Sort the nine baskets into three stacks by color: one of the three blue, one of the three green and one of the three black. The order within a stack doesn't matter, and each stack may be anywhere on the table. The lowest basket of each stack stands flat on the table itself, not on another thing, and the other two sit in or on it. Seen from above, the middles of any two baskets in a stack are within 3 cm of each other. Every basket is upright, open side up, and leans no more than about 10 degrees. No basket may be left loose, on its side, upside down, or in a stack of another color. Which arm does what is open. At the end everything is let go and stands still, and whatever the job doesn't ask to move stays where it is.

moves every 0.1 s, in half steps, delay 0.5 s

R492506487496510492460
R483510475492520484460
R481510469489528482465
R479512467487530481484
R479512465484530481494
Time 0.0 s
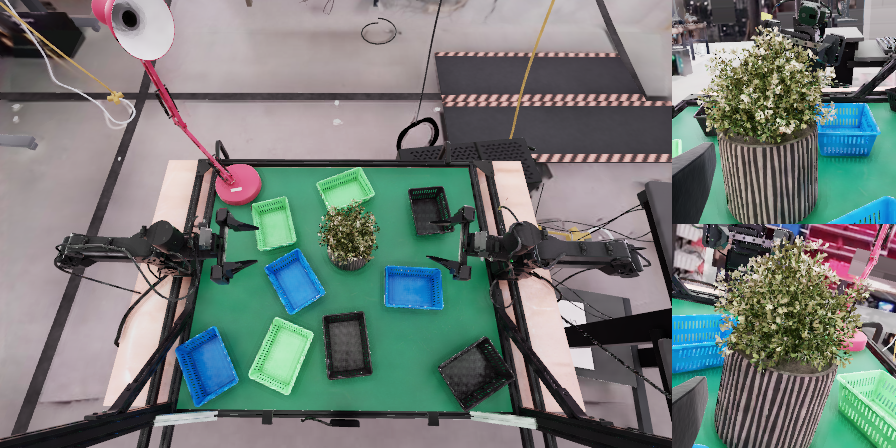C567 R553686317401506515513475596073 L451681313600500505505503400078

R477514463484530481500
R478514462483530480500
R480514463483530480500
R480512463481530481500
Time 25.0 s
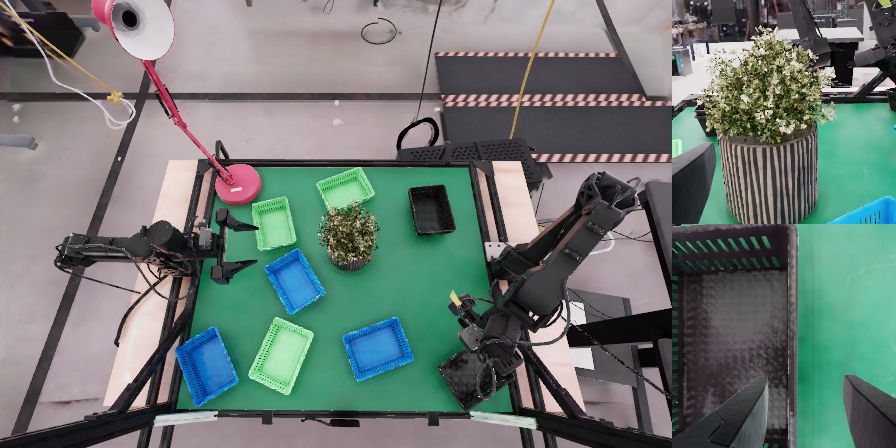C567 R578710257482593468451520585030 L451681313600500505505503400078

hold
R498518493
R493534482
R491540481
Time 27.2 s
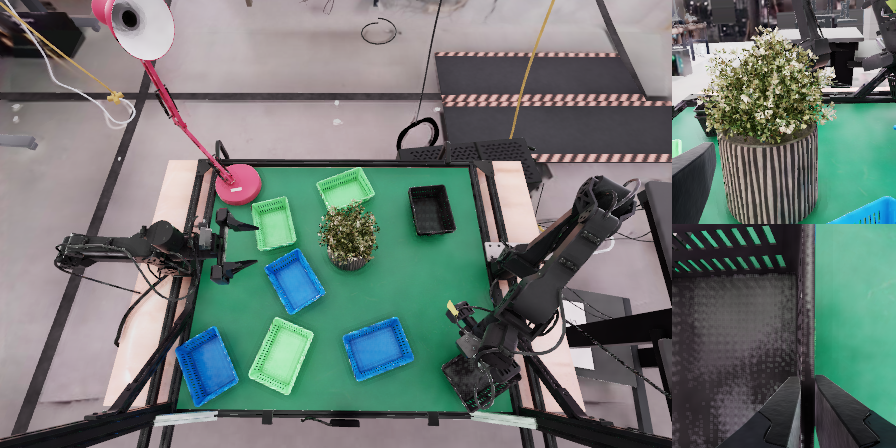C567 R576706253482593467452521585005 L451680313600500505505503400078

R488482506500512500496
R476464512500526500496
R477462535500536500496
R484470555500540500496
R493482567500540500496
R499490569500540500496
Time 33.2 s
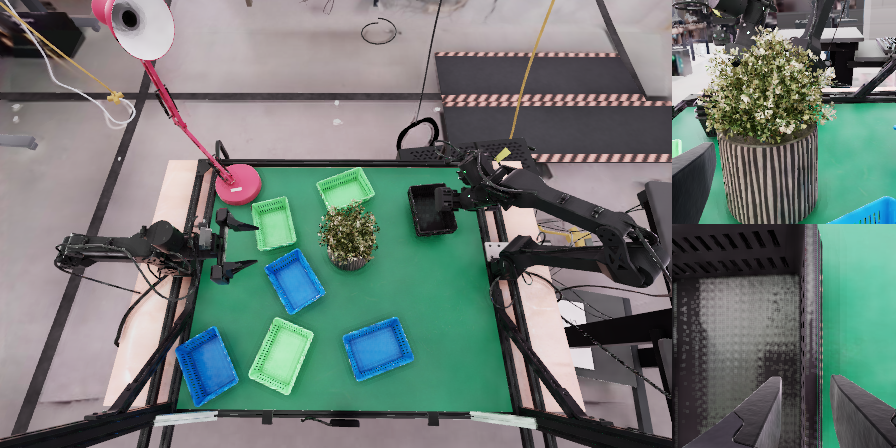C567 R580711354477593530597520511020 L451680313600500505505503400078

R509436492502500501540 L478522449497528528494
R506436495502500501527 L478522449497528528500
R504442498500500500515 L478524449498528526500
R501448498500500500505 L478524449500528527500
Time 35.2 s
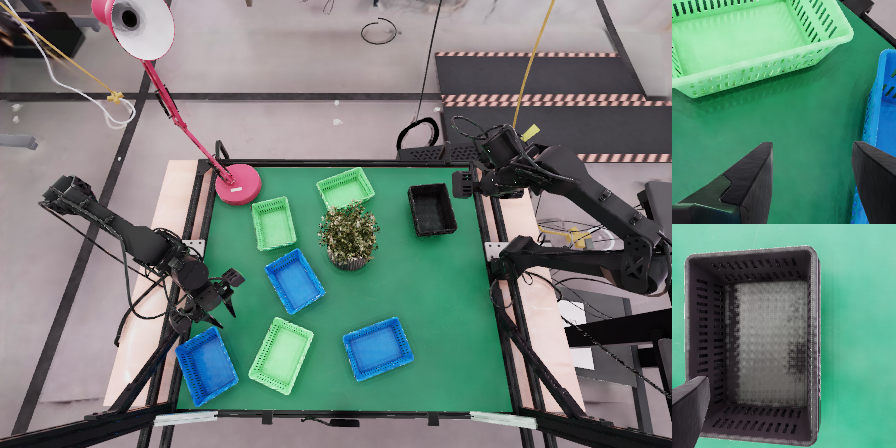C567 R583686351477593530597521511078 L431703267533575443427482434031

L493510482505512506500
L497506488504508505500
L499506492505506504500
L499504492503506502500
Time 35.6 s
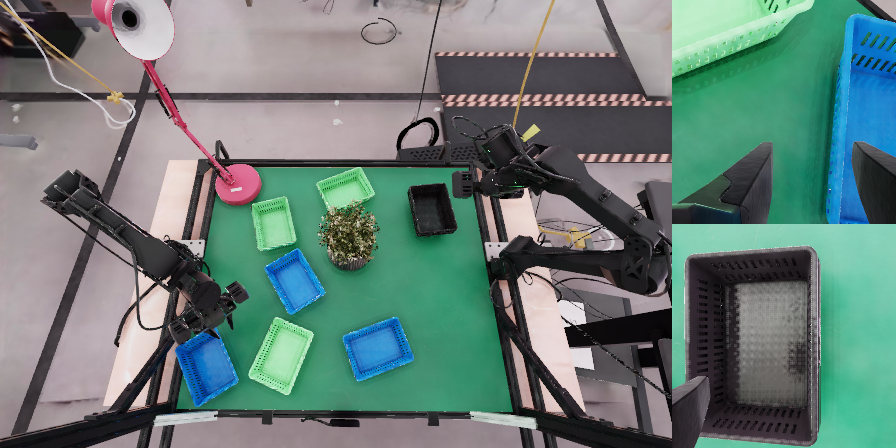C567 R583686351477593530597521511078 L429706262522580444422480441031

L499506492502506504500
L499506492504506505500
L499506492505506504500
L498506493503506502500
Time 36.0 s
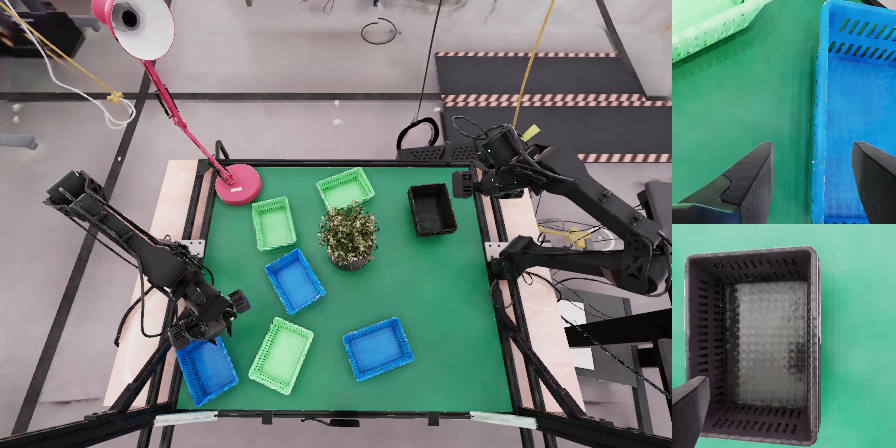C567 R583686351477593530597521511078 L428708260515582445419478445031

L498504496
hold
hold
hold
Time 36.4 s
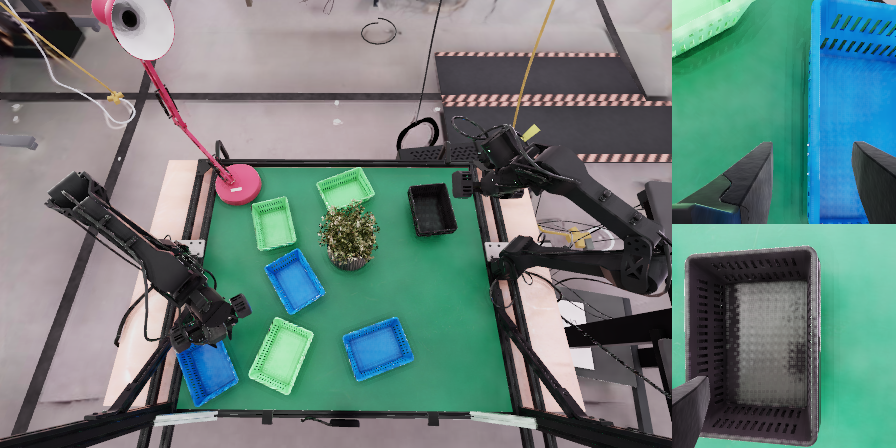C567 R583686351477593530597521511078 L428709258510584447417477448031

hold
L501516486
L499536474
L500542473
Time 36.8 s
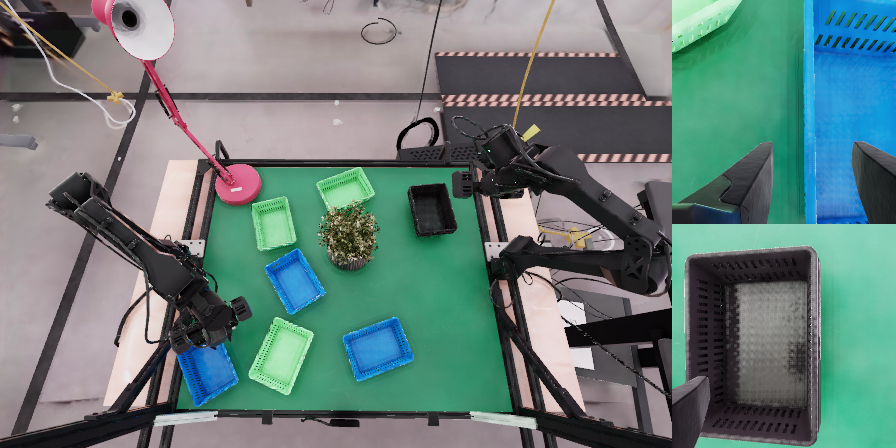C567 R583686351477593530597521511078 L427709257509584447417478450031

L504538478
L503530485
L501526488
L500514493502500501469
L501504498502500501469
L500500500500500500481
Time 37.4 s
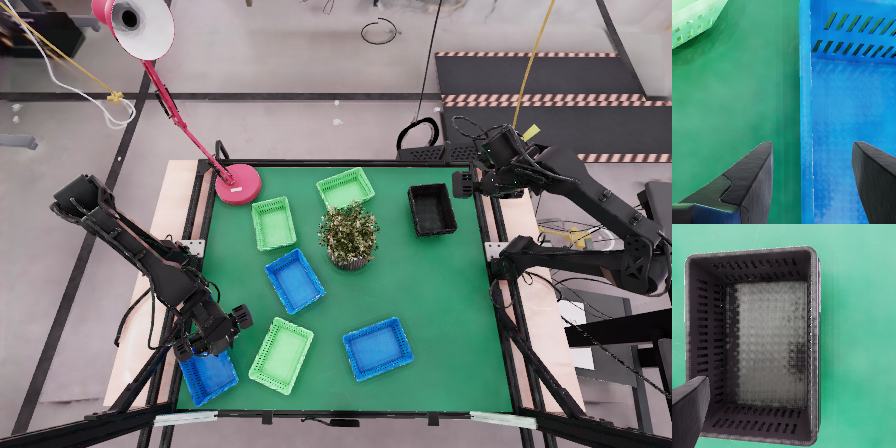C567 R583686351477593530597521511078 L428717252509584447416478450031

L500500500500500500495
hold
hold
L507474498
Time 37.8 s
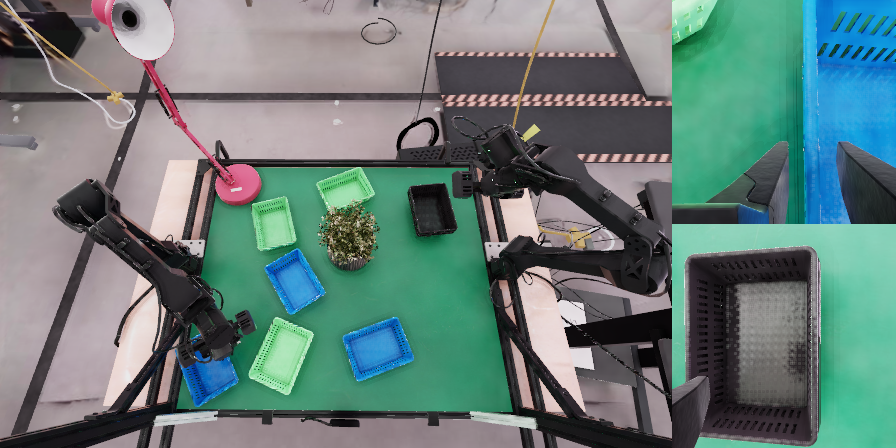C567 R583686351477593530597521511078 L428719251508585447416477450005

L511448495
L515426493
L516424492
L511452495
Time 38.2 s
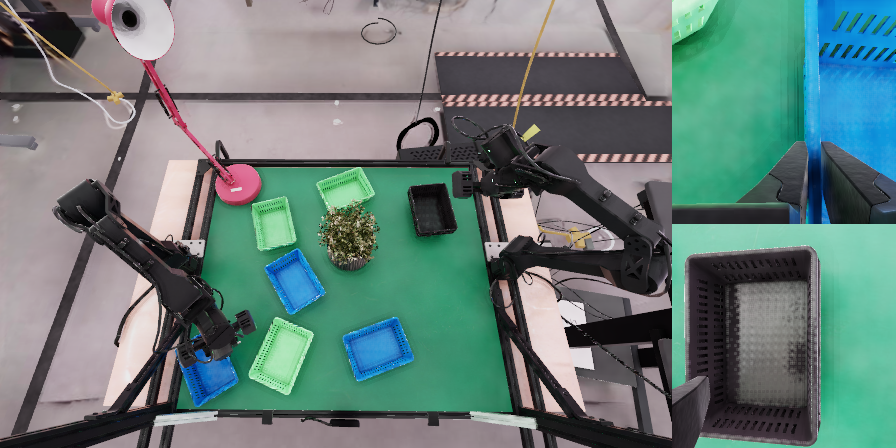C567 R583686351477593530597521511078 L428719251508585447416477450005

L503484500
hold
hold
hold
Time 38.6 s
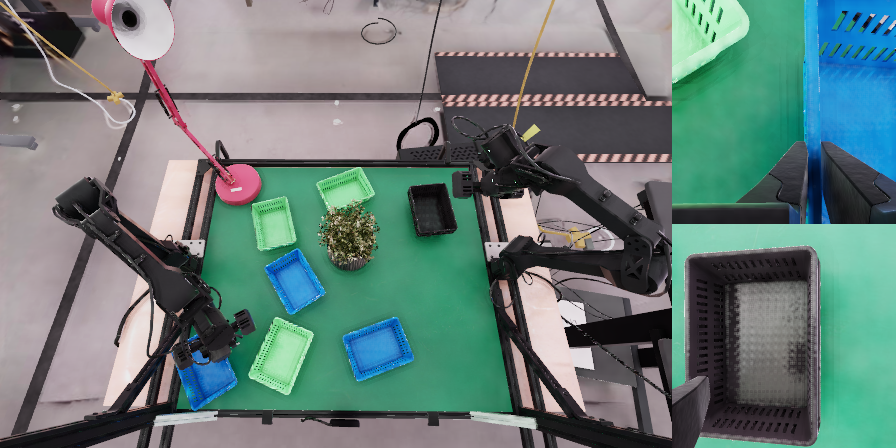C567 R583686351477593530597521511078 L431706250508585448417477450005

L522490501500490500496
L544480505500478500496
L561478508500470500496
L567484510500468500496
L569488511500470500496
L569492514500468500496
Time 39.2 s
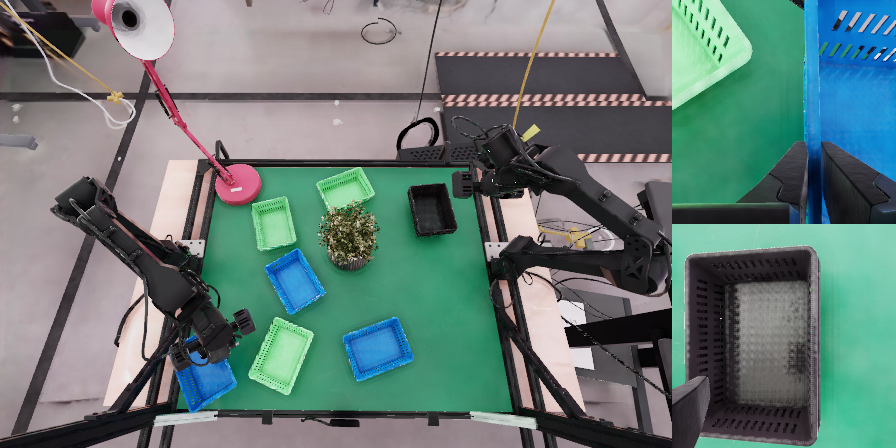C567 R583686351477593530597521511078 L434703250510585448418477447005

L569494514500468500496
L571496515500468500496
L571496515500470500496
L571496515498468499496
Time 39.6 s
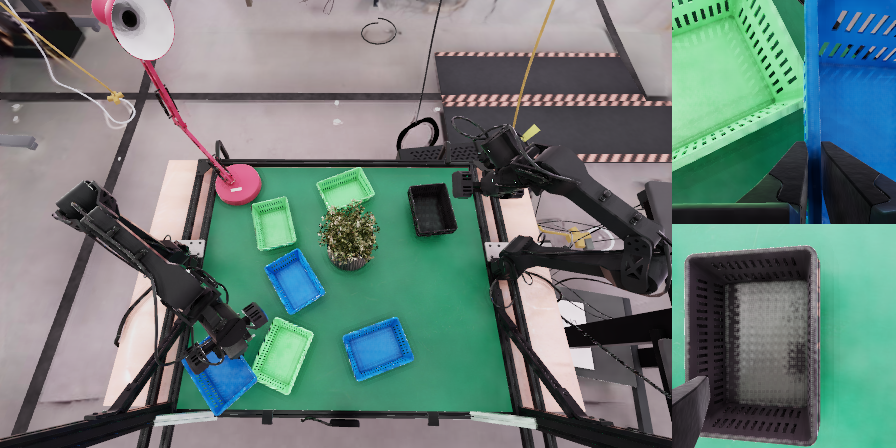C567 R583686351477593530597521511078 L445701251520585451430477432005

L571498515500468500496
L569500514500468500496
L568498515500468500496
L570500517500468500496
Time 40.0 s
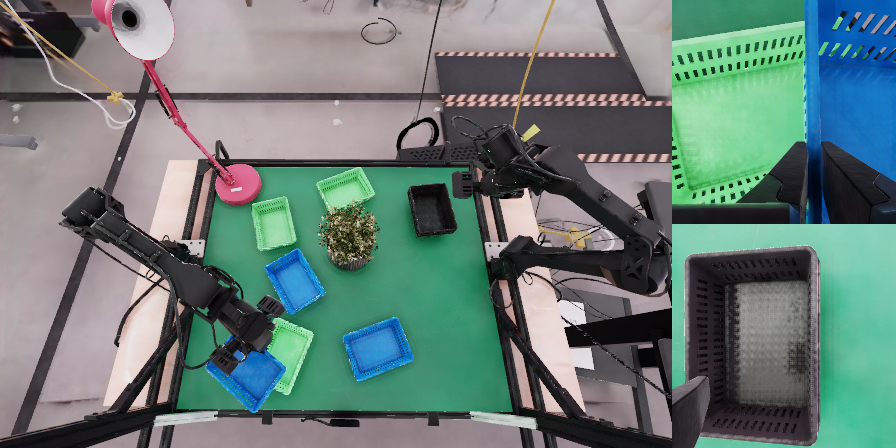C567 R583686351477593530597521511078 L461700255531585457448477418005

L570498517498468499496
L570498517498468499496
L568500515500468500496
L571498515500468500496
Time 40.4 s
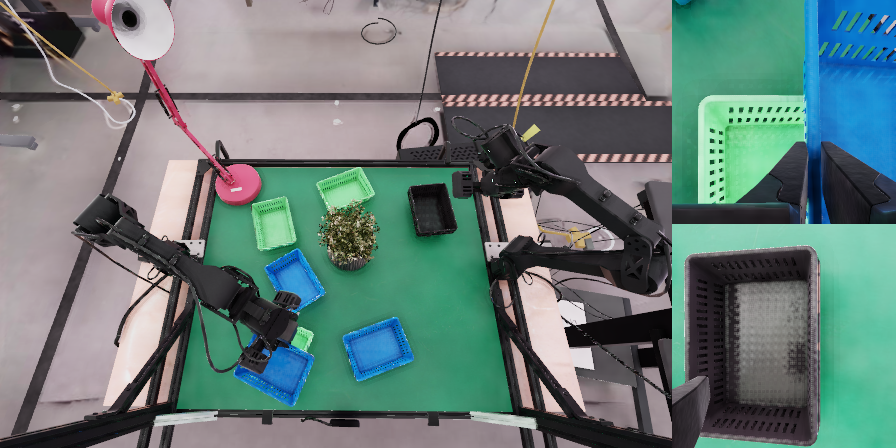C567 R583686351477593530597521511078 L475700258540585465467477408005

L570498517499468502496
L570498517499470502496
L568498515498470499496
L568500515498468499496
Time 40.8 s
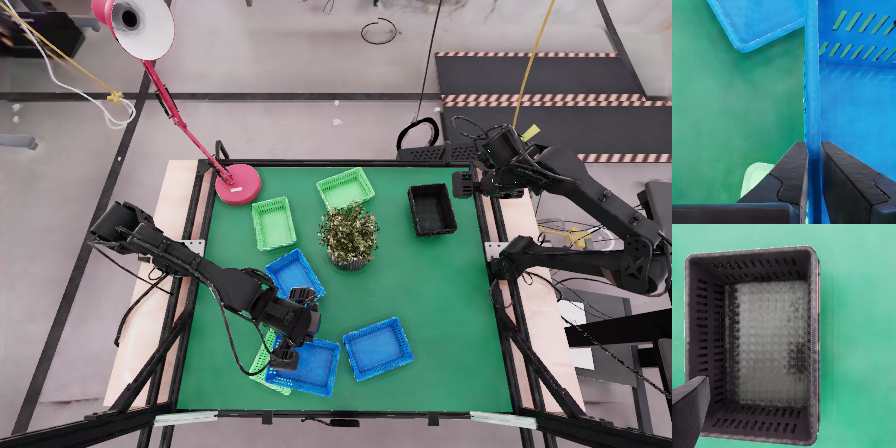C567 R583686351477593530597521511078 L488699261547584473486477404005

L570502517500468500496
L568502515500468500496
L568506515500474500496
L564510515500480500496
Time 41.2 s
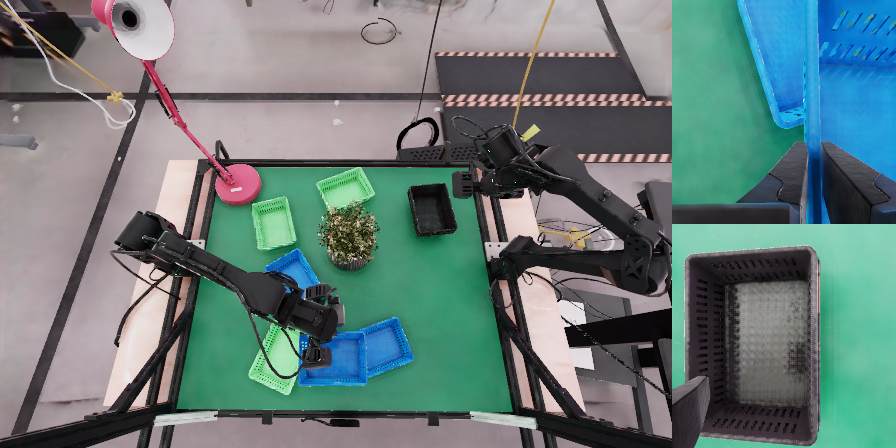C567 R583686351477593530597521511078 L502699264551584483506477403005

L540508510500490500496
L519522504
L512536501
L510538503
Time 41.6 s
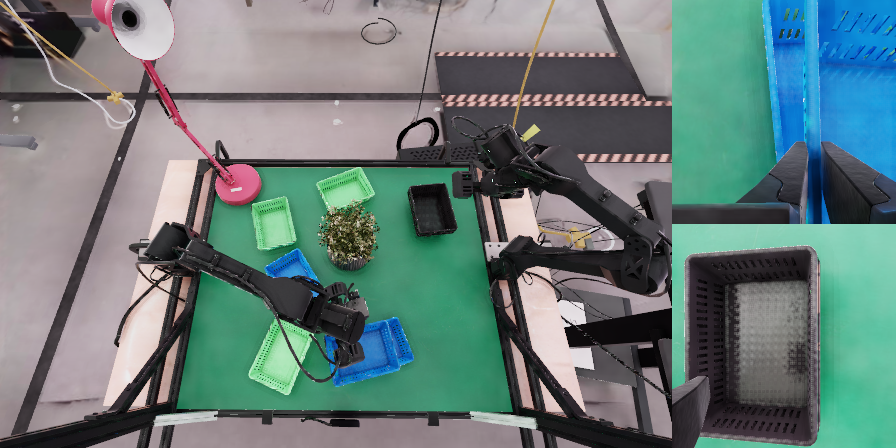C567 R583686351477593530597521511078 L515700267554584494527476407005

L507532500
L503524500
L500522500
L500518500
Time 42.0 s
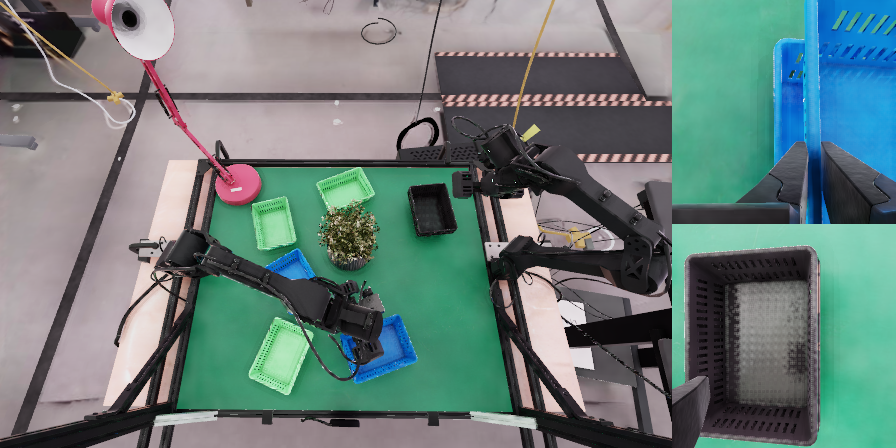C567 R583686351477593530597521511078 L521704269554584497531477408005

L500512500
L500510500
L500512500
L500512500
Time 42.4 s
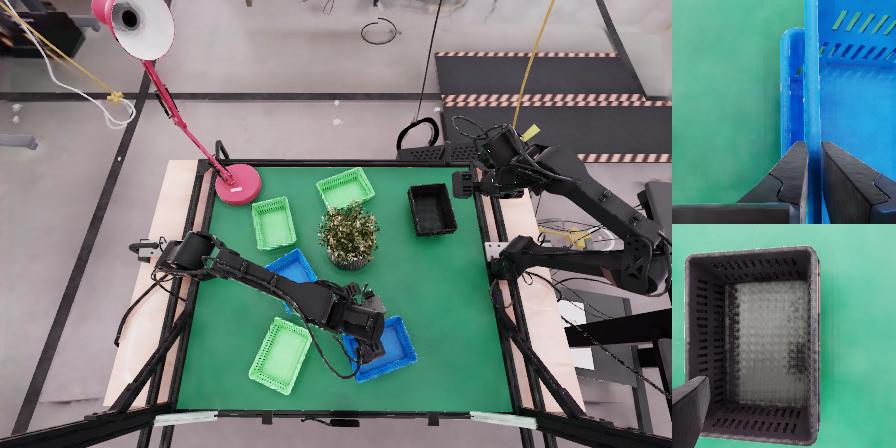C567 R583686351477593530597521511078 L522709269554584497531477408005

L500514500
L500512500
L500506500
hold
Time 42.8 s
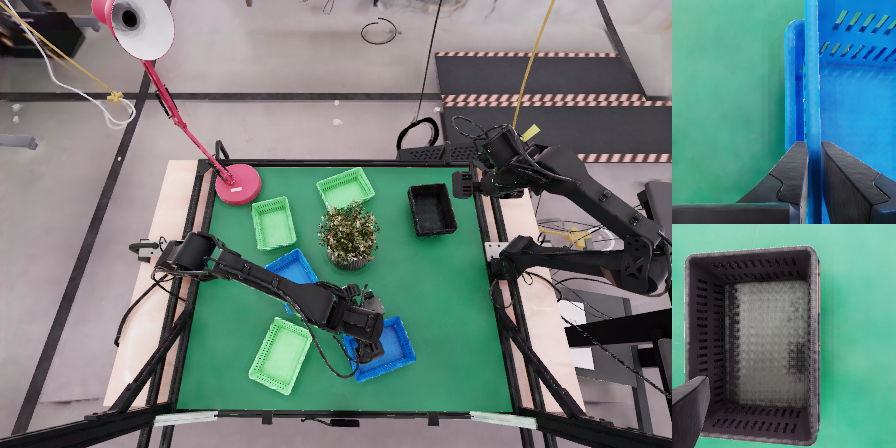C567 R583686351477593530597521511078 L522711269554584497531477408005

hold
hold
hold
L500500500500498500516
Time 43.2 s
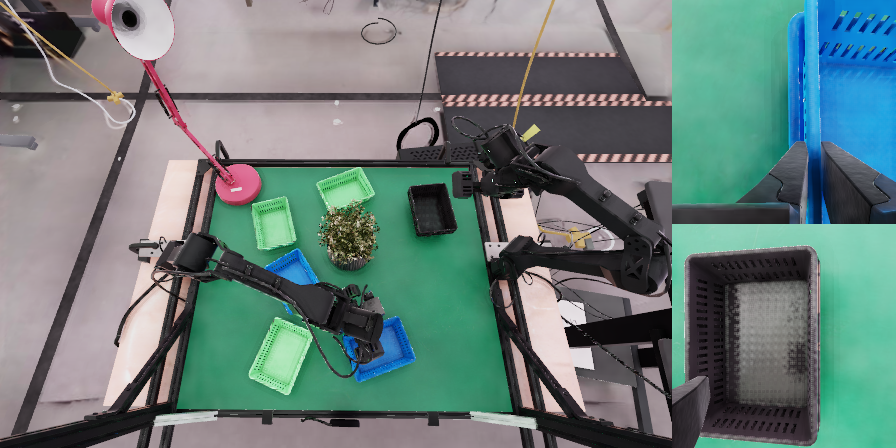C567 R583686351477593530597521511078 L522713269554584497531477408005

L500500500500498500516
L498500499500500500513
hold
hold
hold
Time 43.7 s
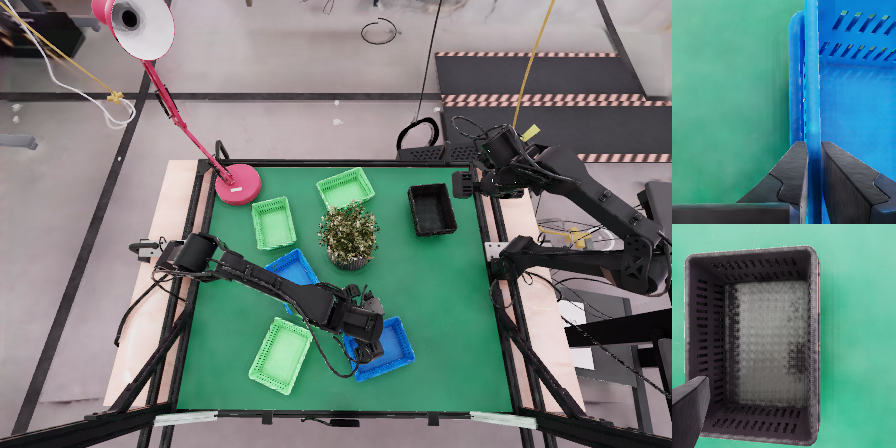C567 R583686351477593530597521511078 L522713269554584497531477408007

hold
L487482501
L474462501
L455460504504496505511
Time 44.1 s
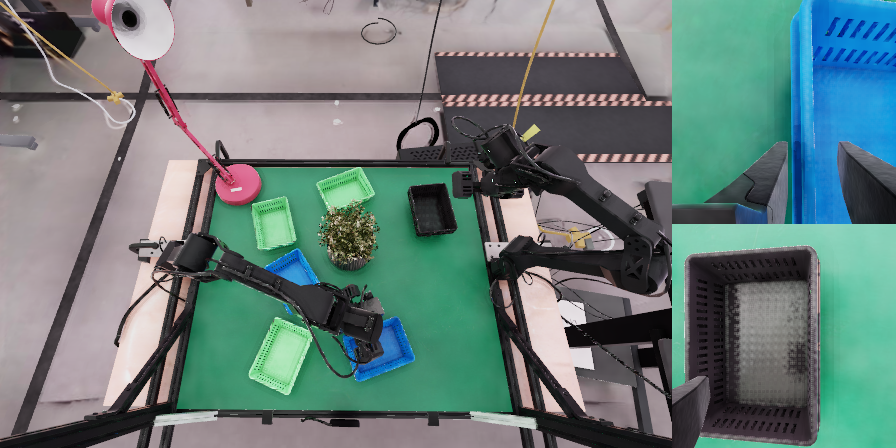C567 R583686351477593530597521511078 L522713269554584497531477408020

L443468510510494510511
L435482514515490513507
L434488516517490515500
L431496516518490516500
L431498519517490517500
L430502518517488517500
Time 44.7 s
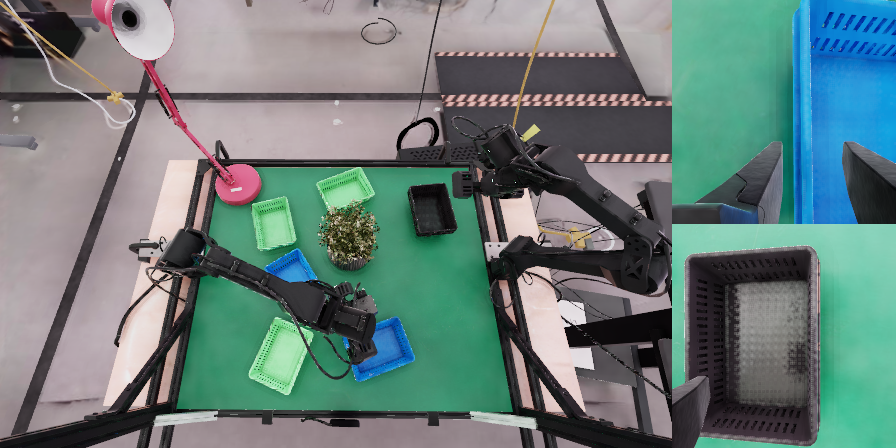C567 R583686351477593530597521511078 L513706270550587502534482408030

L431502519517488517500
L434508519515488516500
L443510520514490515500
L459508515510492510500
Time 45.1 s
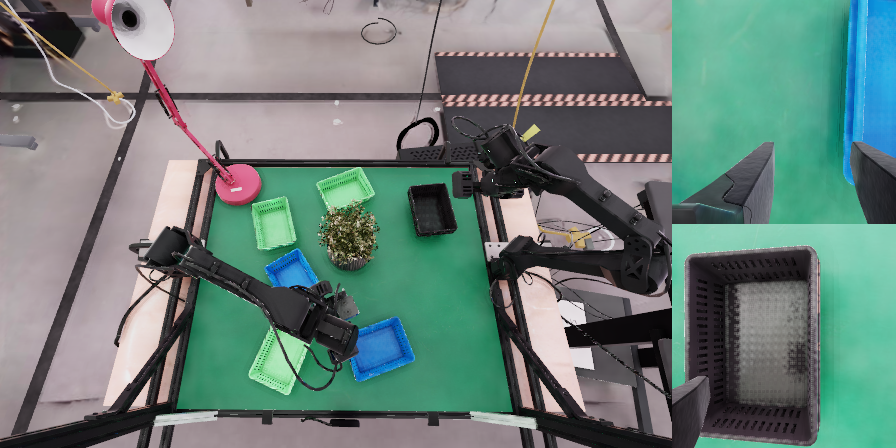C567 R583686351477593530597521511078 L501705273541590514540496409030

L468508514508494509500
L472510511507494508500
L476510509505494506500
L481508509505494506500
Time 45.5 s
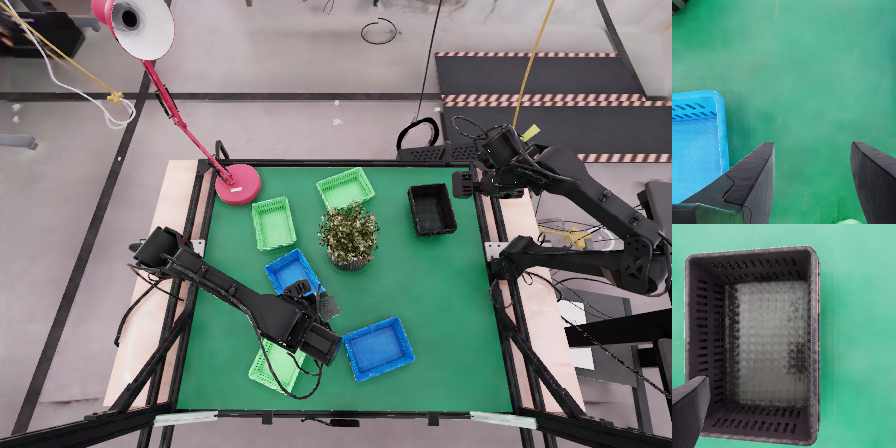C567 R583686351477593530597521511078 L487706277528592527548511413030

L485504507504496505500
L488506506
L491508506502498504500
L494508505
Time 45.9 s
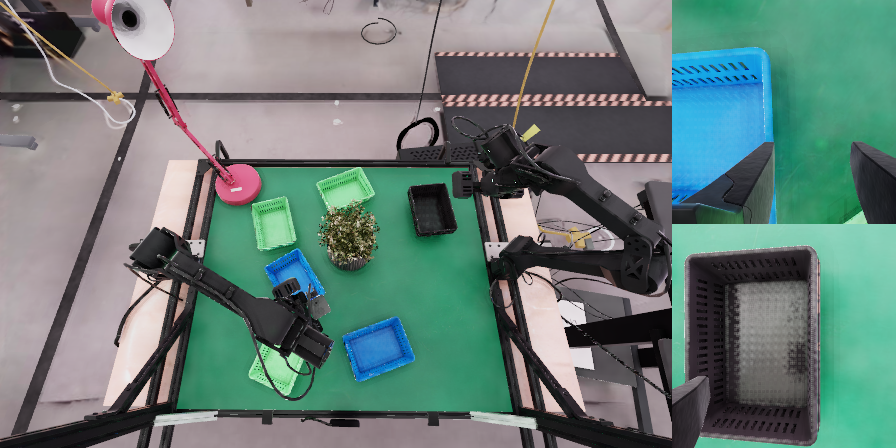C567 R583686351477593530597521511078 L482707279522592532550518415030

L494506505503498502500
L494508505
L494506505502498504500
L495504504
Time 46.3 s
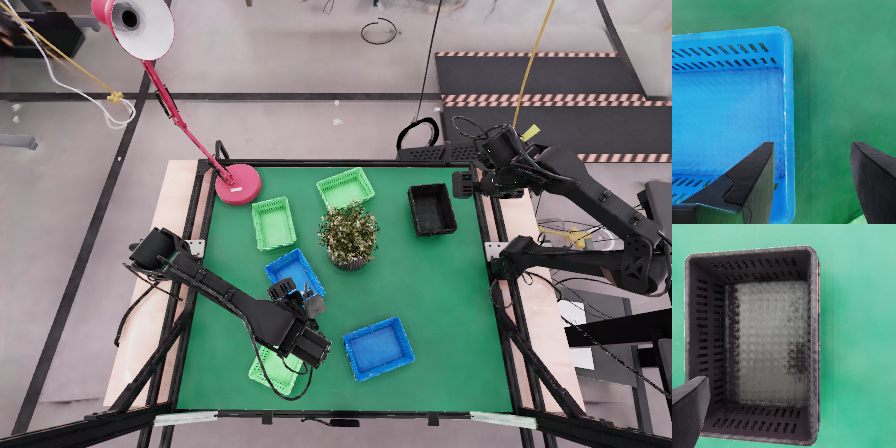C567 R583686351477593530597521511078 L480708279520592534551520416030

hold
hold
hold
hold
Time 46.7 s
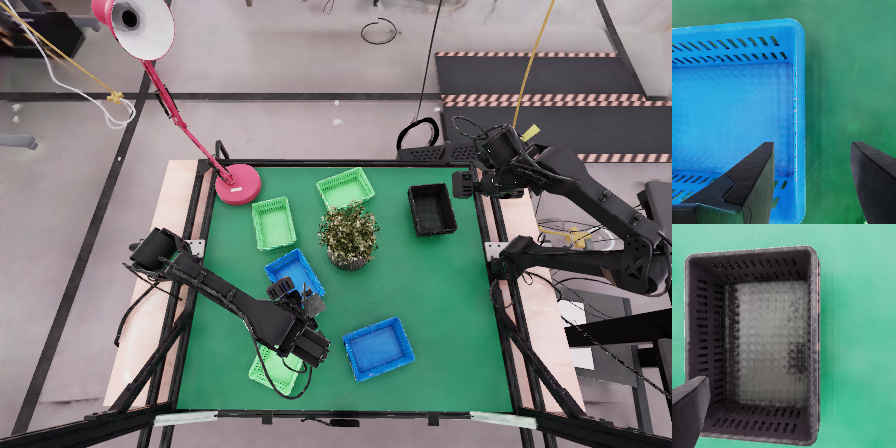C567 R583686351477593530597521511078 L479710281518592536552523417030

L505518506
L508538516
L507544520
L505538516
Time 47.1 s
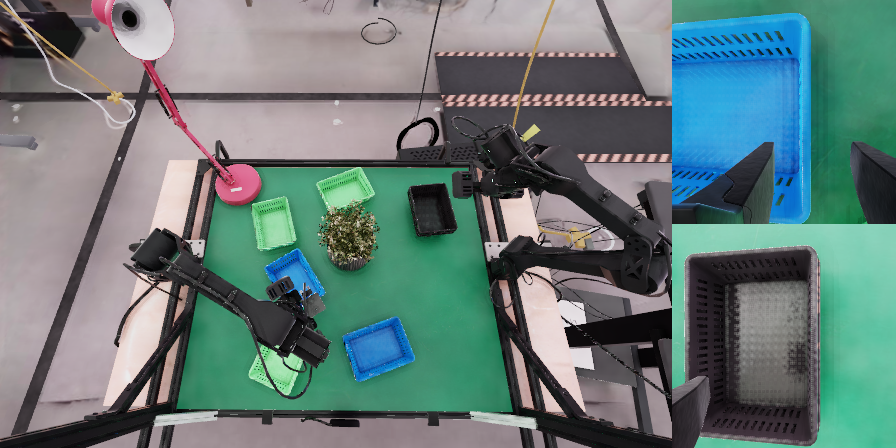C567 R583686351477593530597521511078 L478710281517592536552523418030

L505528511
L505524511
L502514507501500498470
L500506503501500498470
L500500500500502500482
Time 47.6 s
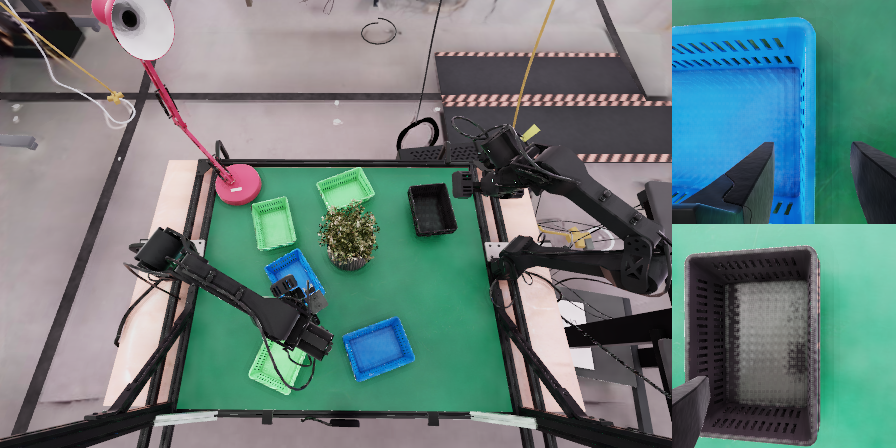C567 R583686351477593530597521511078 L480718284517592536552523418030

hold
hold
hold
L498474499
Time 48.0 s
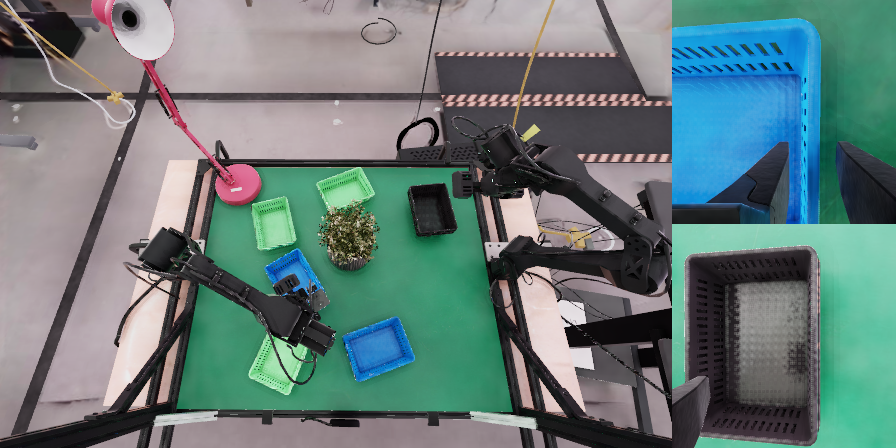C567 R583686351477593530597521511078 L480720285517592536552523418004

L500446500
L499428502
L499424502
L500452500
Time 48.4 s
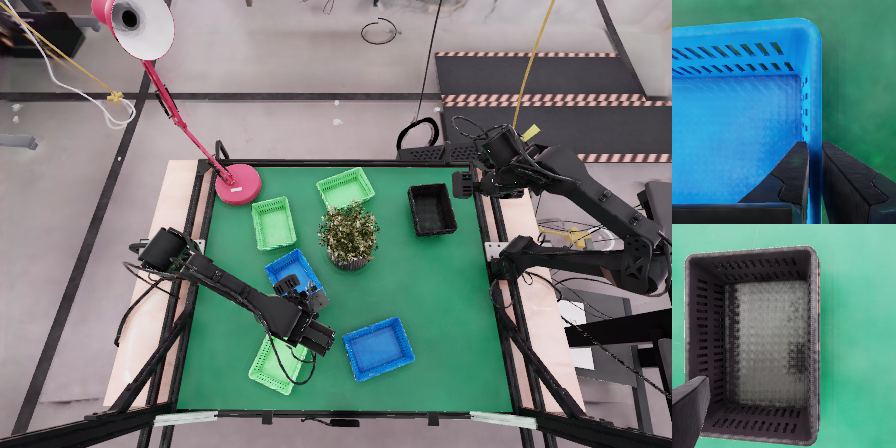C567 R583686351477593530597521511078 L480720285517592536552523417004

L500484500
hold
hold
hold
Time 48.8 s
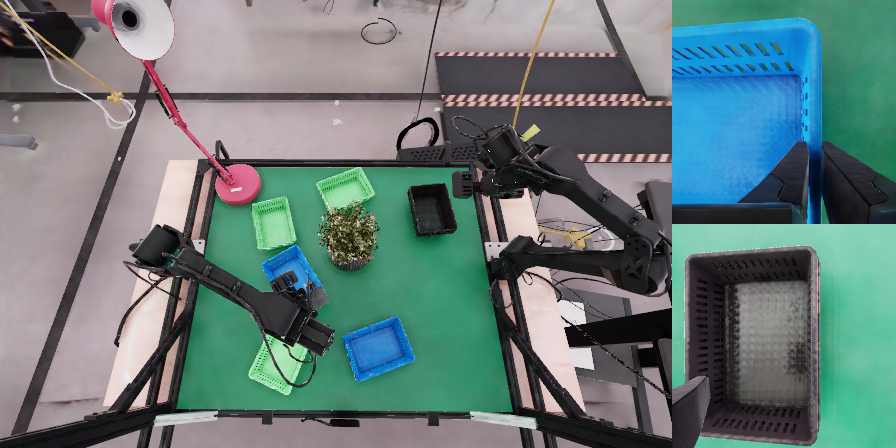C567 R583686351477593530597521511078 L480708285517592536552523417004

hold
L491490488500514500496
L482480474500528500496
L480476463500536500496
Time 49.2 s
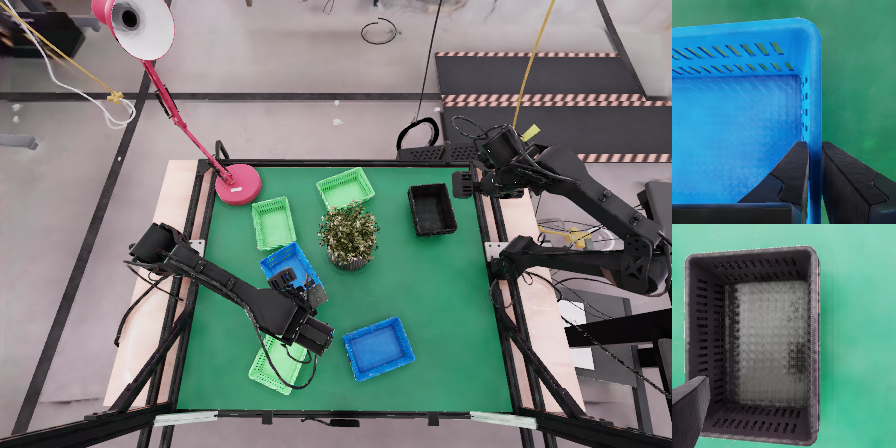C567 R583686351477593530597521511078 L480705285518592536552523417005

L485476459500538500496
L487480453500540500496
L490484450500540500496
L490488450500540500496
L490490450500540500496
L488492449500540500496
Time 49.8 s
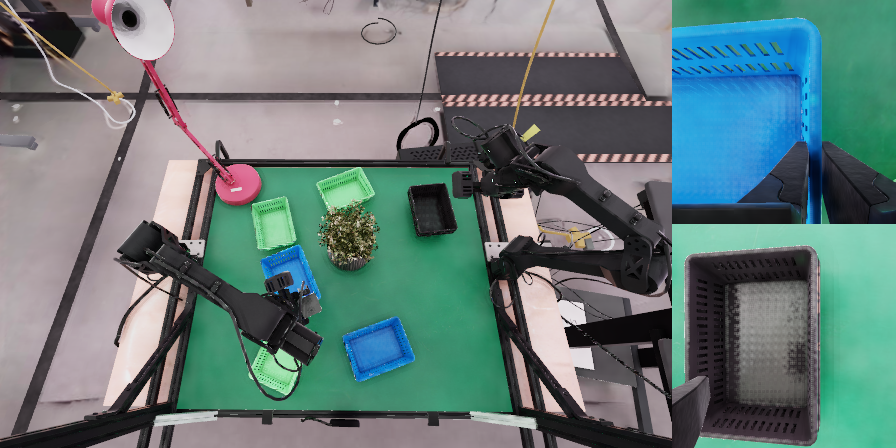C567 R583686351477593530597521511078 L477701277526592530529523407005

L488494449500540500496
L494494448500540500496
L495494446500540500496
L505494449500540500496
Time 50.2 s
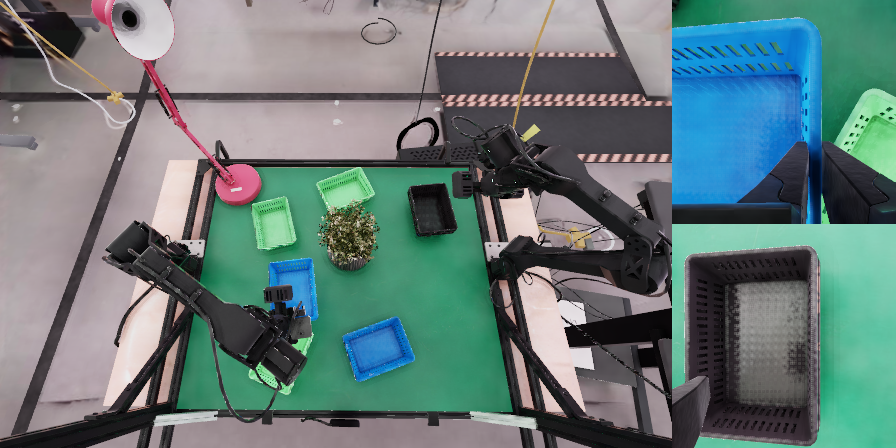C567 R583686351477593530597521511078 L474699267533592522502523403005

L514498451500540500496
L532498464500540500496
L542498474500540500496
L551498488501540498496
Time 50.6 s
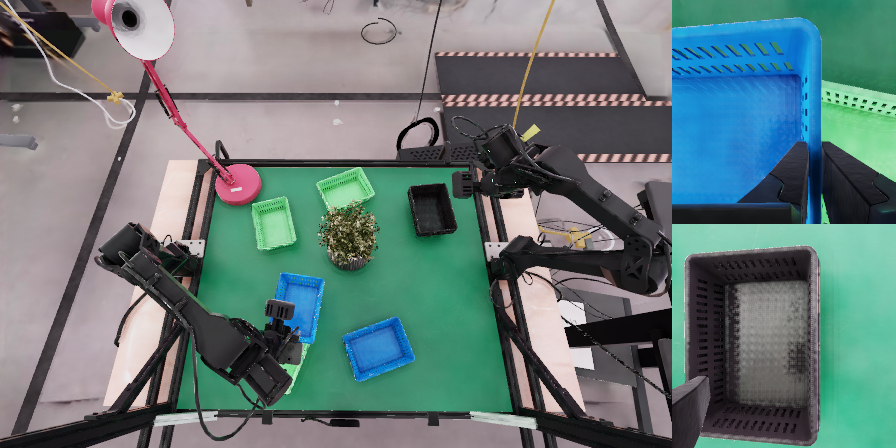C567 R583686351477593530597521511078 L473697256538592512475522406005

L552498494501540498496
L552500501500540500496
L552498504500540500496
L554500505500540500496
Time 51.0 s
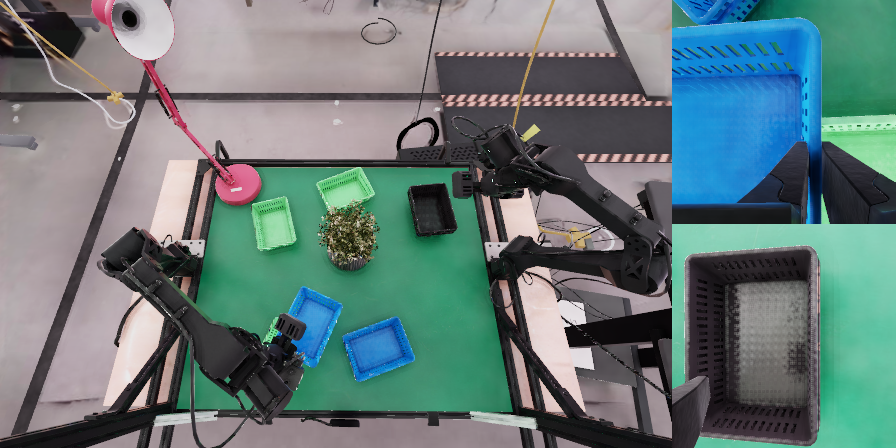C567 R583686351477593530597521511078 L479697249539592501450522416005

L552500504500542500496
L551500505500540500496
L551502505501540498496
L556502499501538498496
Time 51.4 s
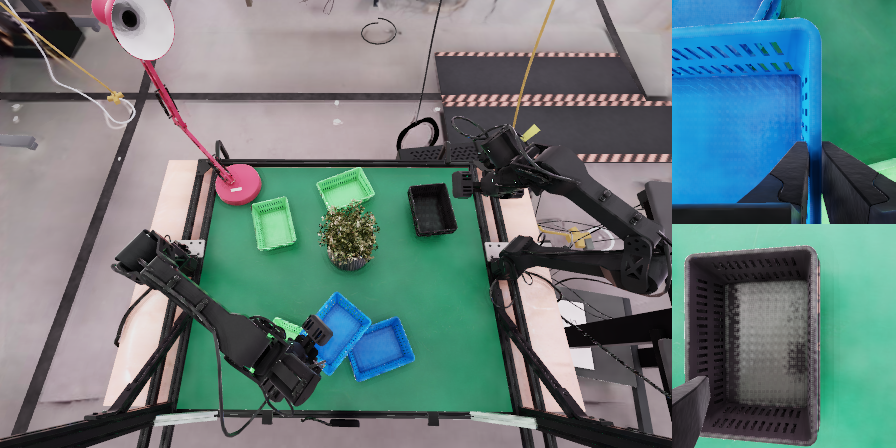C567 R583686351477593530597521511078 L488697249538592491431522431005

L560504497500538500496
L545522493500524500496
L525534493500510500496
L513536492
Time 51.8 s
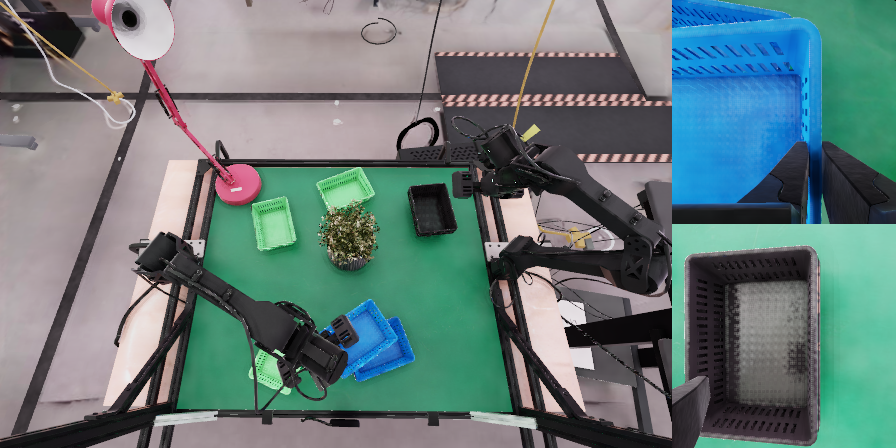C567 R583686351477593530597521511078 L499698250534592480413522455005

L508526496
L503524500
L500522500
L500518500
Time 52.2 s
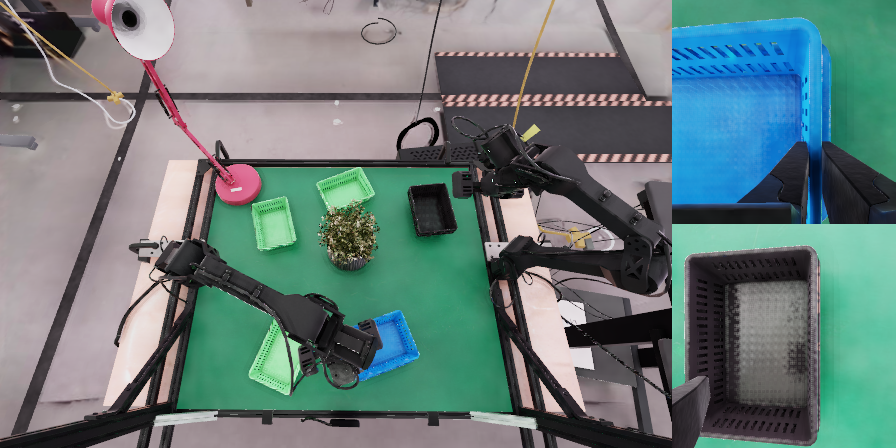C567 R583686351477593530597521511078 L506702250530592475408522468005

L502512501
L501508498
L500508500
L502510501
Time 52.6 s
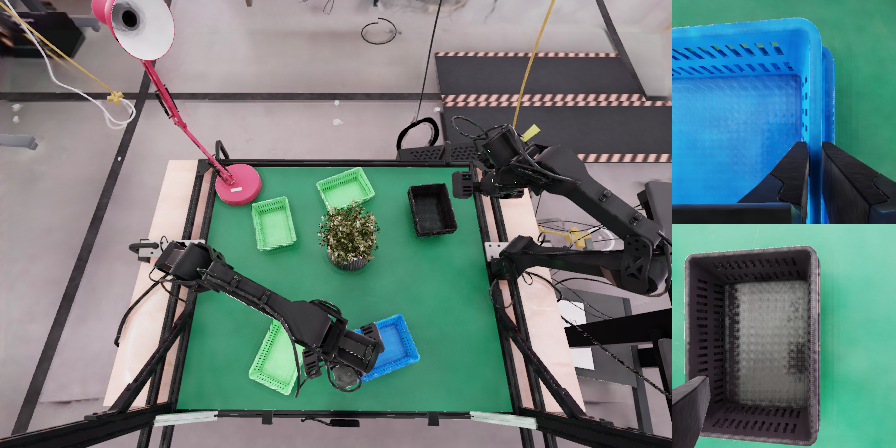C567 R583686351477593530597521511078 L507708249530592475408522468005

L502510501
L500510500
L500506500
L500502500
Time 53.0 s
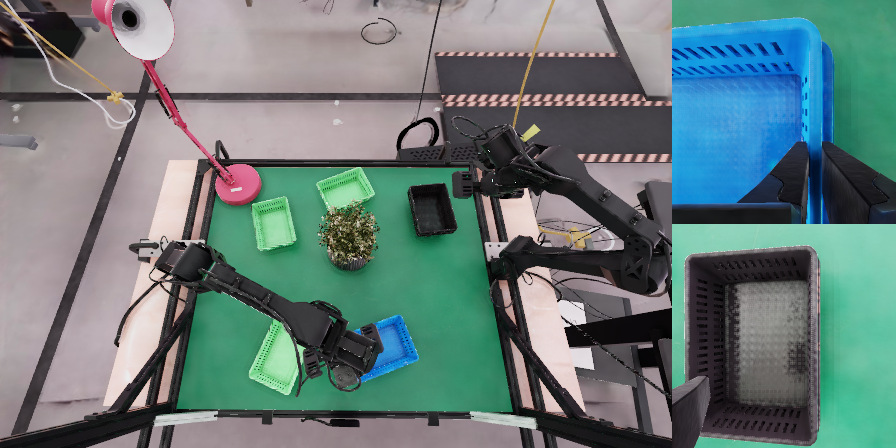C567 R583686351477593530597521511078 L507709249530592475408522468005

hold
hold
L500500500500502500516
L500500500500502500516
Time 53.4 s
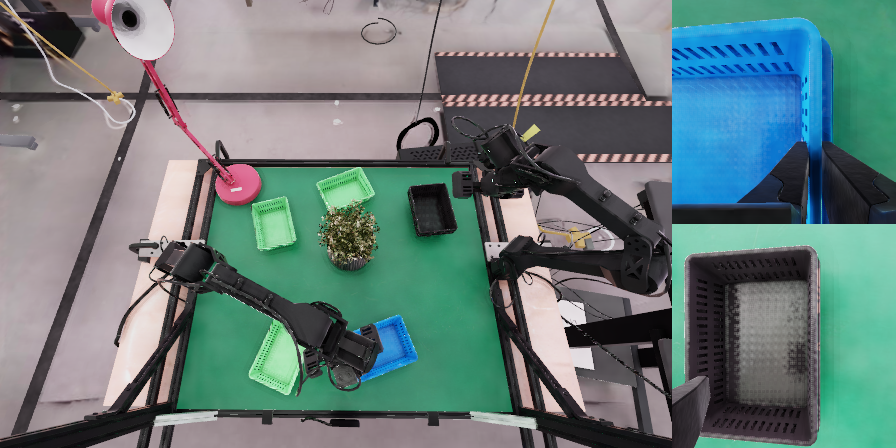C567 R583686351477593530597521511078 L507711249530592476408522468005

L500500500500500500513
hold
hold
hold
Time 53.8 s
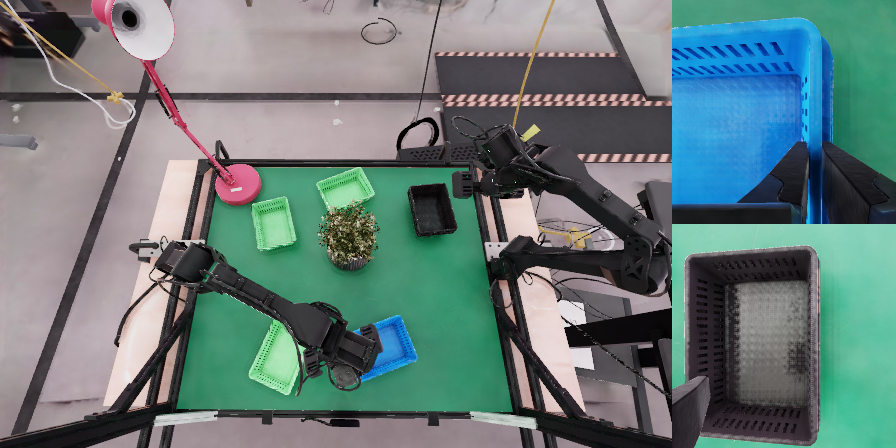C567 R583686351477593530597521511078 L507711249530592475408522468012

hold
L491480506
L483458513
L463458517500506500512
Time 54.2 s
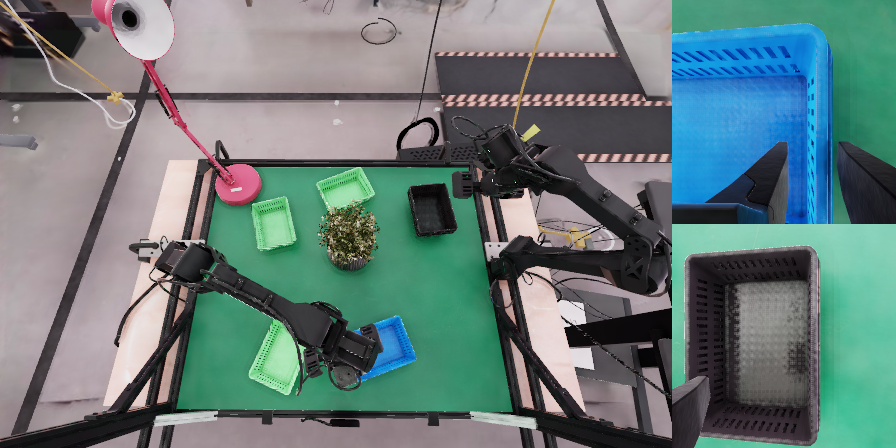C567 R583686351477593530597521511078 L507711249530592475408522468019

L447472518500512500512
L435488517500520500507
L433494517500524500500
L431498516500528500500
L432500515500528500500
L432504515499526502500
